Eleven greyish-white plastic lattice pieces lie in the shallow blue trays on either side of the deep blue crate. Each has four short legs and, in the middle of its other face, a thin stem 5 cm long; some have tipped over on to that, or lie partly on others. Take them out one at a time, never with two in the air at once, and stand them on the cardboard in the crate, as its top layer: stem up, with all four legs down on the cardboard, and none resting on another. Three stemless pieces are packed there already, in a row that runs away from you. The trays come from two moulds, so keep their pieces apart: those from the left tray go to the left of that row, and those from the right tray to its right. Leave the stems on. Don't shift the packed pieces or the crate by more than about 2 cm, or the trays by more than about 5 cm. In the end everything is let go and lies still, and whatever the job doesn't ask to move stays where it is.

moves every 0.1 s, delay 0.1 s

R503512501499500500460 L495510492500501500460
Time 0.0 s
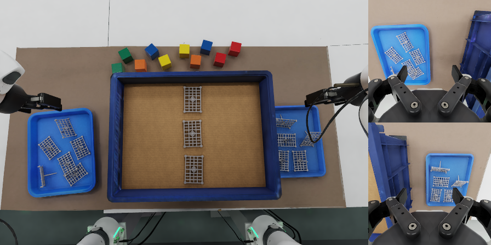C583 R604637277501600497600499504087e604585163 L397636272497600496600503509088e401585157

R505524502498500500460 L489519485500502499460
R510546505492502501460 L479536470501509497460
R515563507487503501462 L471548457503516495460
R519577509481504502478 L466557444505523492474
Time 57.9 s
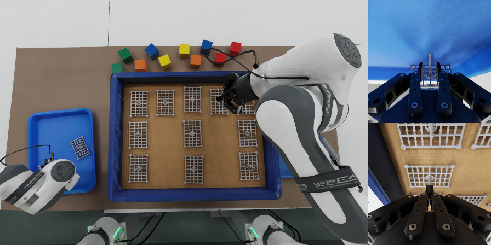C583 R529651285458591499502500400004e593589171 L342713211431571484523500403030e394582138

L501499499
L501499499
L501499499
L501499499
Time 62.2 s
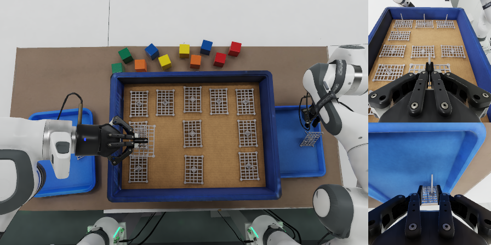C583 R645705266508575434600494504030e612616205 L475631250584554500502497400004e389583135

R504495495502496496500 L537533518501501497496
R502497494501497496500 L522522514
R500499492500498498500 L515512511
R499502493 L513505509
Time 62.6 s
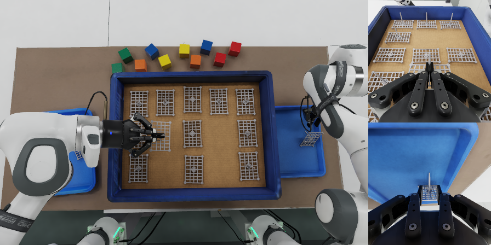C583 R646703267512576437599491508030e611614203 L483640254585552499501497400004e395582141

R500503495 L512502508
R502503498 L512502508
R502502500 L512502508
R502501502 L511503507
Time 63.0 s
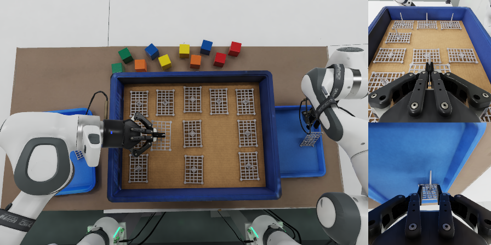C583 R646703265513576436599491509030e610612202 L484640254586551500501497400004e395582142

R502500502 L510504506
R502500502 L507503505
R501500502 L504501504
R500500503 L501499502
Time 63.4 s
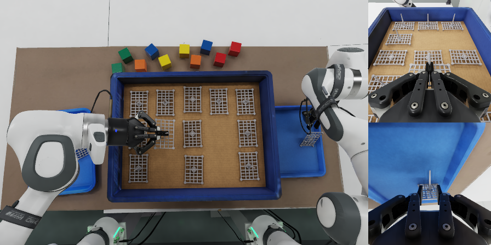C583 R646703264513576436599490508030e610612202 L486641255586551500501498400004e397582144

R500500503 L499498500
R499500503 L498498498
R499501503 L498498497
R499501502 L498499497
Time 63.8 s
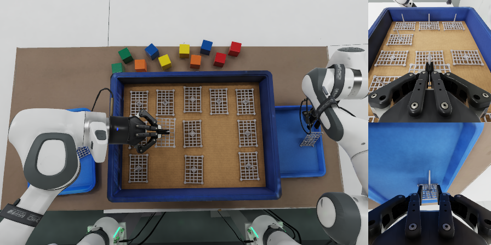C583 R647703265513576436599490508030e610612202 L487641256586551500501498400004e398582145

R499501502 L498499497
R499501501 L498499497
R499502501 L498499497
R499502501 L498499497
R499502501 L498499497
L498499497
L498499497
L499500497
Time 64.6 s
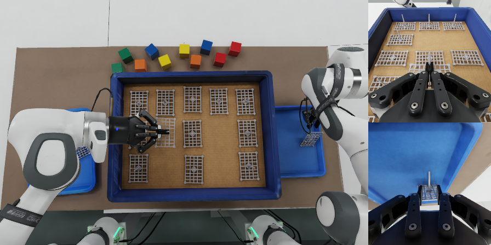C583 R647703265513576436599490508030e610612202 L487641256586551500501499400004e398582144

L499501497
R499498499 L499501497
R499499498 L499501498
R499499498
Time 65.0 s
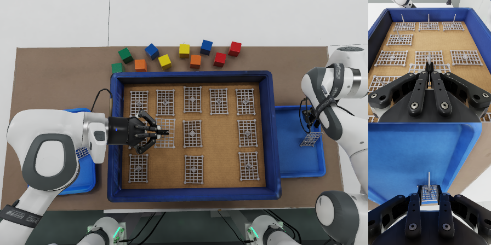C583 R647703265513576436599490508030e610613202 L486641256586550500501498400004e397582144

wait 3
R500506494 L500508501501499500496
R501512488 L500516501
R502517483 L500522502501498501496
R503520481 L500525504502497501496
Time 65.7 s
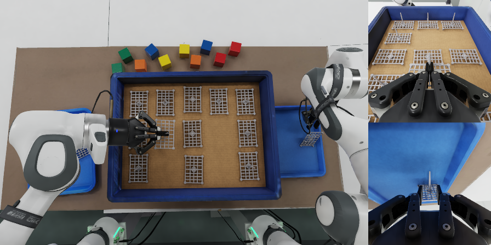C583 R647704264513575435599490508030e610613202 L486643255586551499501497400004e397582144

R503520480 L501524506502497501496
R503517480 L502522506503497500496
R502513480 L503518507503498500496
R502509481 L504516507
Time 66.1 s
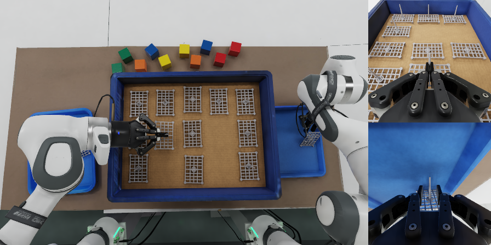C583 R647711260512574434599490508030e610612202 L485649254586551501503497400004e397582144

R502506483 L505512507
R502504485 L505508508
R501501489 L505506509
R501500491 L505505509
